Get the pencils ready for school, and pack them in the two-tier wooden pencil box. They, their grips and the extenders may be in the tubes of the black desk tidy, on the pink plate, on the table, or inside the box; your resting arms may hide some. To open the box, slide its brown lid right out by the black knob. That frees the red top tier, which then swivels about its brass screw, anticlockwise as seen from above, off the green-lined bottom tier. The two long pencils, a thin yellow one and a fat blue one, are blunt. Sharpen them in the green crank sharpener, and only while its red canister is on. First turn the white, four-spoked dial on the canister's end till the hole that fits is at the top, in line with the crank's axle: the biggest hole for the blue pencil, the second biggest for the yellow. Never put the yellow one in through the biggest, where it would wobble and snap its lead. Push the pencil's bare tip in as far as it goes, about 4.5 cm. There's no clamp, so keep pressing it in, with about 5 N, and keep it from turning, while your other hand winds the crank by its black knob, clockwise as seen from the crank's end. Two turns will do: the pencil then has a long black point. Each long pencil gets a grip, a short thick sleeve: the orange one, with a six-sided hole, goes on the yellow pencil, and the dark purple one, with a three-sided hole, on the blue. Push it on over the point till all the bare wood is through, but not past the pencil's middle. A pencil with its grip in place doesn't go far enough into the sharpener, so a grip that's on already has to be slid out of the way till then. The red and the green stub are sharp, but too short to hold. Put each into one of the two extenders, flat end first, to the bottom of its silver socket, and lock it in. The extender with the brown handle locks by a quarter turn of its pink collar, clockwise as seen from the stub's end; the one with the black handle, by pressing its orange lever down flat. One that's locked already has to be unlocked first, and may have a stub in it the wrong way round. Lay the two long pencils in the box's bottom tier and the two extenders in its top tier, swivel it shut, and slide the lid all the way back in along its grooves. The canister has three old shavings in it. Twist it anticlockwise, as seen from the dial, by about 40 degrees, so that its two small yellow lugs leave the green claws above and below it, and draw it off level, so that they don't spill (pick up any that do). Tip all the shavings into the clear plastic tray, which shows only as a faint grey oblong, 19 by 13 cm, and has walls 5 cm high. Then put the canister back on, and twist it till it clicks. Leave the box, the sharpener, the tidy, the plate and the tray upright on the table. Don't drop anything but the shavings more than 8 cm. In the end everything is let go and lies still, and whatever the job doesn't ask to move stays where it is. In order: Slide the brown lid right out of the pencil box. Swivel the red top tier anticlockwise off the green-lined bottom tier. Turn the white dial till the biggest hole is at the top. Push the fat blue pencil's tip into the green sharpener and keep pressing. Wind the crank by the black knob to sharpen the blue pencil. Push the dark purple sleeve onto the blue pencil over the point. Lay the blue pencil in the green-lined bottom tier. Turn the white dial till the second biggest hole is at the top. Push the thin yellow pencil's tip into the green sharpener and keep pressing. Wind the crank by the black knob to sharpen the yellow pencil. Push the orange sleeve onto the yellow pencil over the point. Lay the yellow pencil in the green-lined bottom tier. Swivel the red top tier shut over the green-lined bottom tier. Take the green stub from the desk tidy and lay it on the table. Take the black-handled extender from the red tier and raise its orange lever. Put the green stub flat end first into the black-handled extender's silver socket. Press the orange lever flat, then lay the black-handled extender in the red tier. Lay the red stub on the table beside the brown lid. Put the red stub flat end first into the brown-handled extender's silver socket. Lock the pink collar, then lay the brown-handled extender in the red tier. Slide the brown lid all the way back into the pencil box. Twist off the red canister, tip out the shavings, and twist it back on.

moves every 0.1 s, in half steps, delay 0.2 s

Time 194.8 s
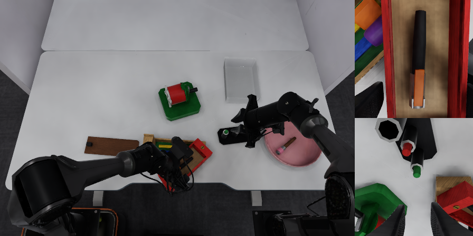C565 R545685329455588515487509401026 L496706296524597503560488421079

L482500541500540500500
L484502543498540500500
L486504543498540500500
L488504543498540500500
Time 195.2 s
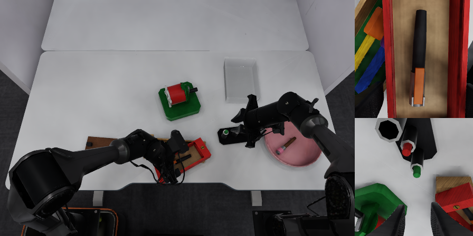C565 R545685329455588515487509401026 L492705302524597498540488409079

L492502542500536498500
L494504540500534498500
L496504536500528498500
L498504532498524500500
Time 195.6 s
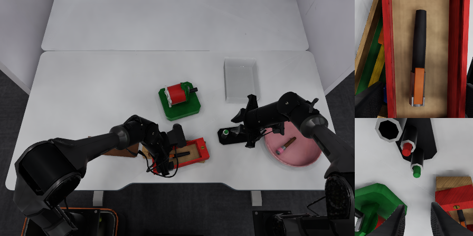C565 R545685329455588515487509401026 L490705308523597493519489402079

L499504528498522500500
L501504528498520500500
L499502530500520500500
L499502528500518498500
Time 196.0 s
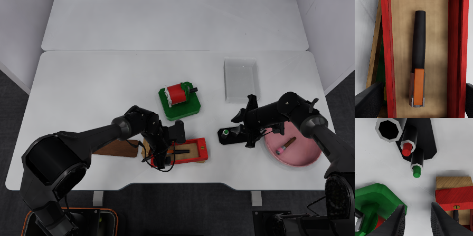C565 R545685329455588515487509401026 L490705312521597489505488401079

L501504522500514498500
L501504522500512500500
L501504522500514500500
L501504520500512500500
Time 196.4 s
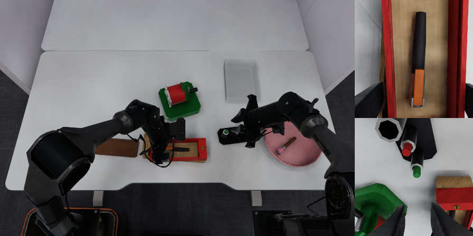C565 R545685329455588515487509401026 L490705315520597487496488401079

L501504520500510498500
L501504520500510498500
L501504516498508498500
L501506514
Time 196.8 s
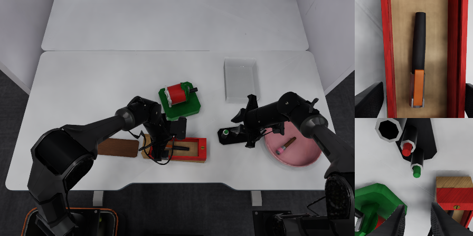C565 R545685329455588515487509401026 L490705317520597486489488401079

L500506510498502500507
L500506508500500500507
L498504506
L498506506
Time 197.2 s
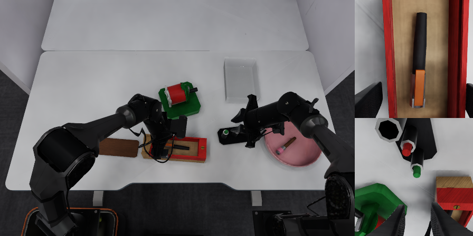C565 R545685329455588515487509401026 L490705318519597486487488402085

L500506506
L500504504
hold
hold
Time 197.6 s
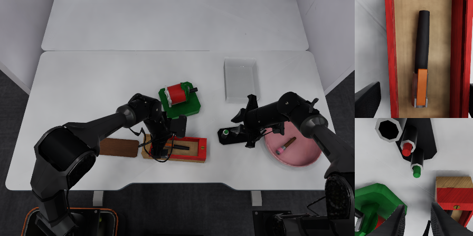C565 R545685329455588515487509401026 L490706319519597485487488402085

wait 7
R498506502498500496500 L500490500
R494510502496498494500 L500480500
R492520504491500488500 L500466500
R490526508491500484500 L500454498
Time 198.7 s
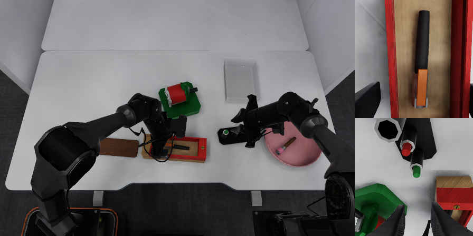C565 R544686328455588514486508401026 L490706319519597485487487402086

R493526512491500484500 L500450498
R495518512496500490500 L498462496
R495518512496500490500 L496472494
R495518512494500490500 L496476492
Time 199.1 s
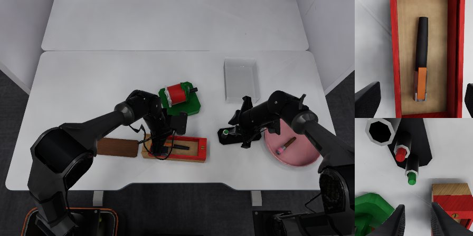C565 R543690328462592508487504401026 L490700320520597486487488402086

R493520512493502488500 L496476492
R494518510493502488500 L498476494
R494516510496500490500 L498480494
R494514510496500492500 L498484494
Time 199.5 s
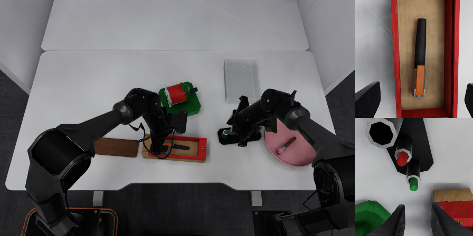C565 R542693329467594505487501401026 L490698319520597485487488402086

R494516510496500492500 L496486492
R496512508496500494500 L496488494
R496508506 L498492494
R498502504 L498496496
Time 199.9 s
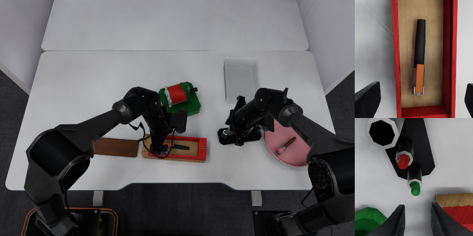C565 R542695330471596504486500401026 L490697319520597486487488402086

R498502502
R498502502
R498502502
hold
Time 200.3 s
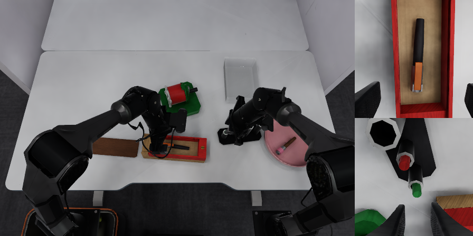C565 R542695331472596504486500401026 L490696319519597486487488402086

hold
hold
hold
hold
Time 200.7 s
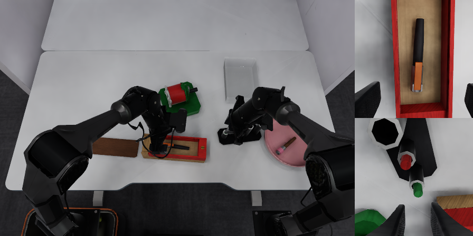C565 R541695331472596503487499401026 L490696319519597486487488402086

R500506500502500500500
R498512500504500500500
R500524500506500500500
R500532498508500500500
R500532498508500500500
R500528498
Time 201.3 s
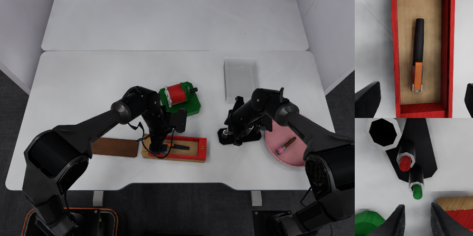C565 R541698331473596505487501401026 L490696319519597486487488402086

R498524500
R498522498
R498520498
R498518498
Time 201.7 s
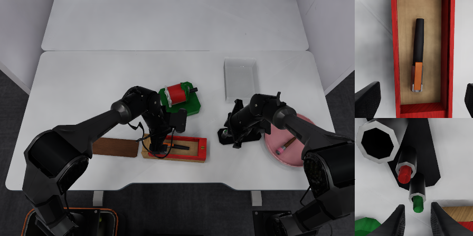C565 R542701331473596507487503401026 L490696319519597486487488402086

R498518498
R498514498
R498508496
R500506496500502502494
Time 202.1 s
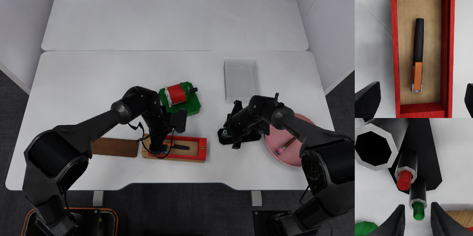C565 R542703331473596507487503401026 L490696319519597486487488402086

R500504496500502502494
R500504496502502502488
R500504496502500502488
R500502498502500502491
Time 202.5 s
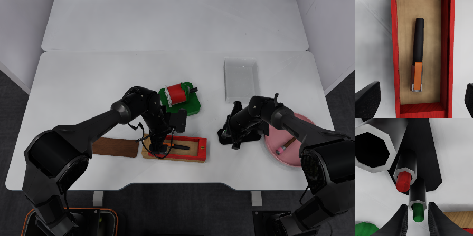C565 R541704331473596507487503401015 L490696319519597486487488402086

R500502500500500500493
R500502500500502500494
R500502500500502500495
R500502500500502500504
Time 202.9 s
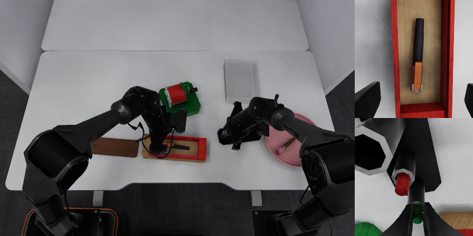C565 R541704330473596507487504401010 L490696319519597486487488402086

hold
hold
hold
hold
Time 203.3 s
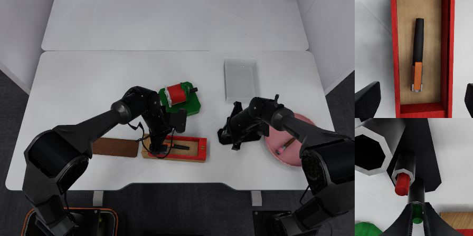C565 R541704330472596507487504401010 L490696319519597486487488402086

R500494500 L498500498500494498500
R500488500 L496500496502490498500
R500464500 L494502496504478494500
R502440500 L494500496508468492500
R500418500 L492500496510460490500
R500406500 L490500496511456487500
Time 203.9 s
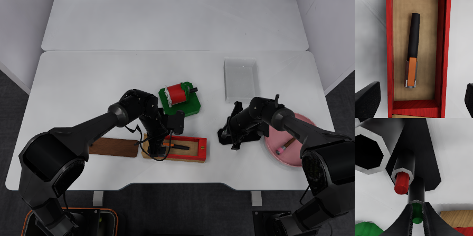C565 R541701330472596508485504401010 L487696317521597488495489401086

R500416504504494498500 L490500496511454487500
R498426506506492498500 L492500496511454487500
R495440514512484495500 L492498498511454487500
R489444523518476493500 L490498498511452487500
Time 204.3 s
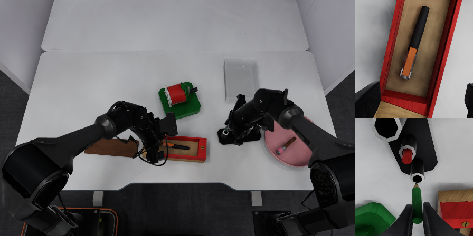C565 R541690331472596508486505401010 L484696315527596499519494402086

R484448535523468489500 L490498496511454487500
R480450541529464489500 L492496496513454487500
R478452545531462486500 L492496496513454487500
R476456549533460486500 L490496496513456487500
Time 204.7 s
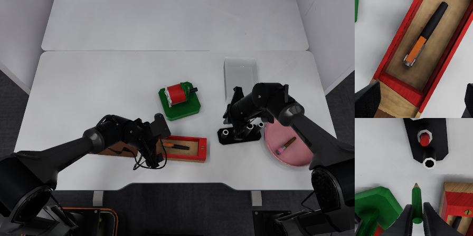C565 R538683335473595514499515401010 L481696313530595512543498410086

R473458553535460486500 L490498498513458487500
R471460555535462484500 L490496498511460487500
R471462555533462484500 L496496500510468490500
R469462556533462484500 L500494502510478492500
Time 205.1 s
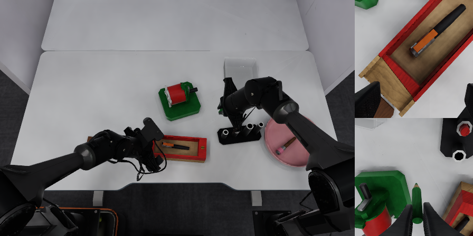C565 R533679342475594525520530407010 L478697311530592525564500423086

R467462556535462484500 L504494504508488496500
R465462554535462484500 L506494506506496496500
R461462554537462482500 L508496506
R459462554537462482500 L510496504
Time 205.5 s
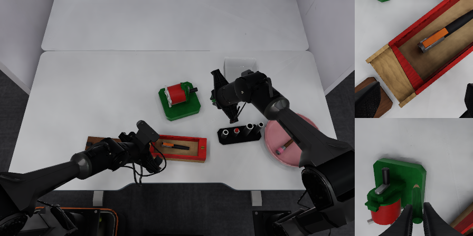C565 R527675349476591535540542419010 L476696311528591531572501431086

R456462552537462482500 L510496504
R456462552537462482500 L508496504
R452464550537464482500 L508496504
R450464550537464482500 L506498502
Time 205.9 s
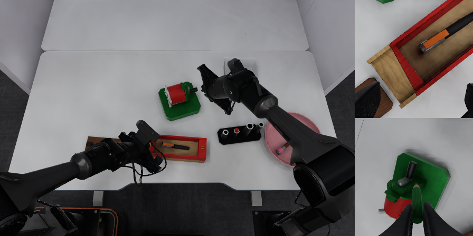C565 R519672356475586545558551436010 L477696311529590532572501430086

R448464547537464482500
R446464545537462482500
R442464543537462482500
R440466541537462482500
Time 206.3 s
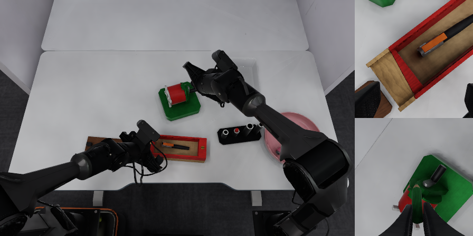C565 R511671362472580554573554458010 L478696312530590532572501430086

R438468539537464482500
R436470537539464484500
R434472533539464484500
R433474531539462484500
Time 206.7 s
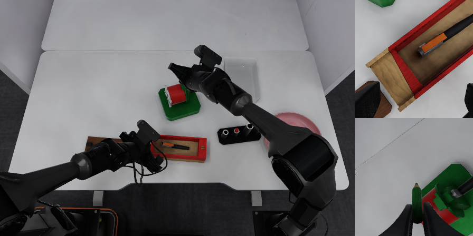C565 R501670366467573560583552482010 L478696312530590532572501430086

R431476527537462482500
R429478525539462482500
R427482520539464484500
R425486516539464484500
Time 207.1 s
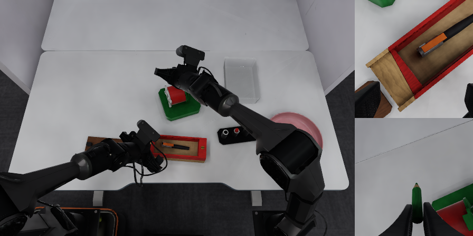C565 R490671370460565565589546508010 L478696312530590532572501430086

R422490512537462484500
R422492510537462484500
R420500502537460486500
R418506496535460488500
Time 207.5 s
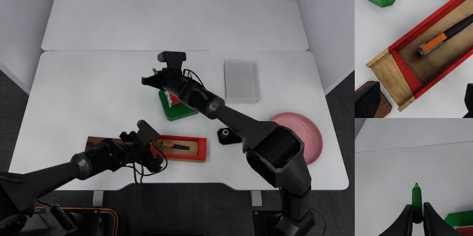C565 R479675371452558566588535532010 L478696312530590532572501430086

R442496499526470491500
R444498495526470491500
R440504493530468491500
R450496496524476497500
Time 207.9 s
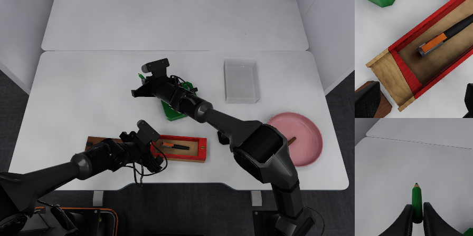C565 R469681369444554563582524552010 L478696312530590532572501430086

R448508492524474497500
R445516489528472495500
R454506492526476495500
R453514486524476497500
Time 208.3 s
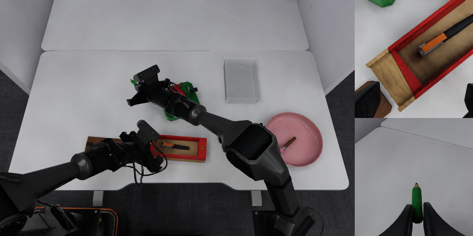C565 R461688366437550559574515566010 L478696312530590532572501430086

R453520482522474499500
R453522482520474499500
R457532478520472497500
R461536476518474497500
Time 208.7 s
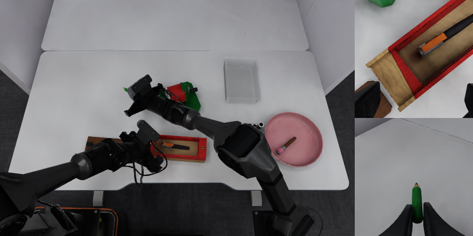C565 R455697362431548554565509576010 L478696312530590532572501430086

R465532478516476499500
R473514487514482499500
R480506493512486499500
R482500499512490501500
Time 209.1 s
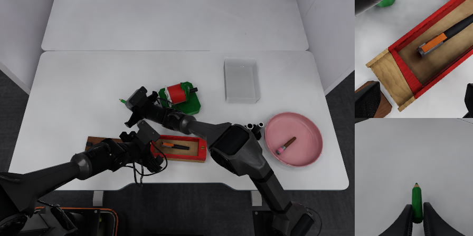C565 R452708358426548547555505583010 L478696312530590532572501430086

R482500501510492504500
R484498501510492502500
R486494503508494504500
R486488505508496504500
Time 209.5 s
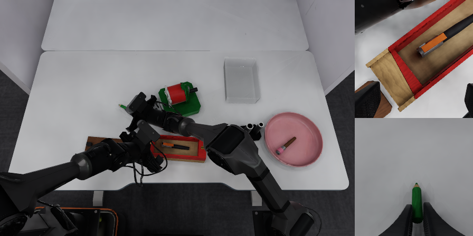C565 R451713356424548544552503585010 L478696312530590532572501430086

R486486507510496504500
R486486511508498504500
R488488511508498504500
R490490508506498502500
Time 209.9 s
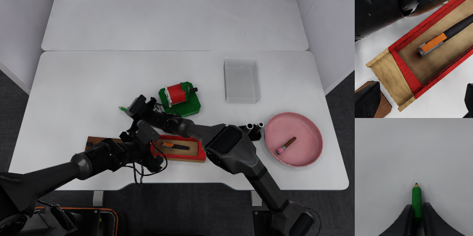C565 R450715356423547544551502586010 L478696312530590532572501430086

R492492508506498502500
R494492508506500500514
R494492508506500500512
R494490508504500500506
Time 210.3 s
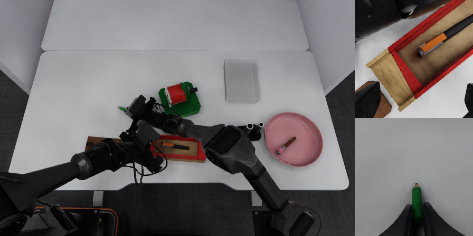C565 R450715356423546544550502587015 L478696312530590532572501430086

R494482508
R492480508
R492480508
R494482506
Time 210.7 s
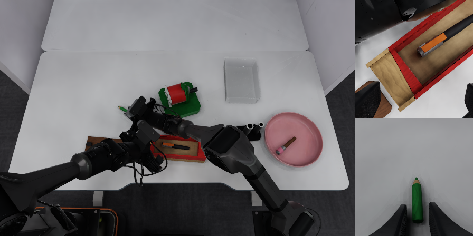C565 R450716356423546544550502586022 L478696312530590532572501430086

R496486504
R498490502
R498490502
R498492500
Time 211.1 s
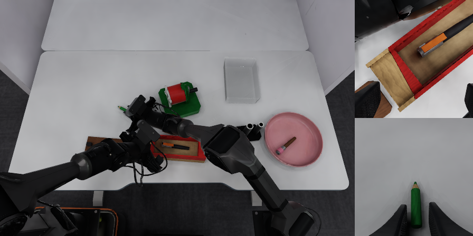C565 R449715357423546545551501586022 L478696312530590532572501430086

R498492500
R498494500
hold
hold
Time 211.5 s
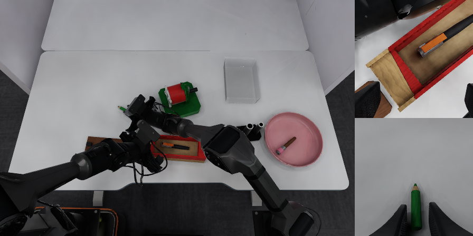C565 R449714357423545545550501586022 L478696312530590532572501430086

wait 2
R500490500 L492500500500498500500
R500482500 L482500503500494500500
R496458500504500500500 L468502502500490500500
R494440502 L454502500500488500500
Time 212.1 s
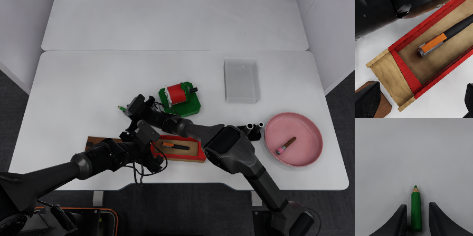C565 R449713357423545545550500586022 L478696312530590532572501430086

R488428505510500502500 L458500500500488500500
R482422511514500503500 L468498502500492500500
R479430513516500503500 L476498501500494500500
R481428517518502501500 L482498501
